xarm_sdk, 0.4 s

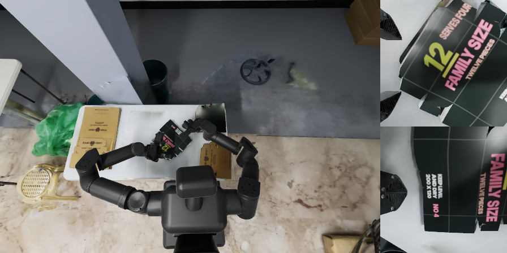R 508 66 80, 28 38 -88, 61 64 47, 0. L 276 208 70, 6 -16 -99, -20 -97 14, 82. Camera 64 12 1314, 33 0 -94, 0 -100 0
right.set_servo_cartesian([508.1, 66.4, 79.7, 151.7, -3.1, 137.9])
right.set_gripper_position(0)
left.set_servo_cartesian([276.4, 208.4, 70.5, 171.7, -5.4, -11.1])
left.set_gripper_position(644)

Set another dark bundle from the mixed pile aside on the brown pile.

right.set_servo_cartesian([504.3, 63.2, 46.9, 152.1, -3.7, 137.3])
left.set_servo_cartesian([275.4, 206.1, 35.4, 171.7, -6.1, -11.5])
left.set_gripper_position(643)
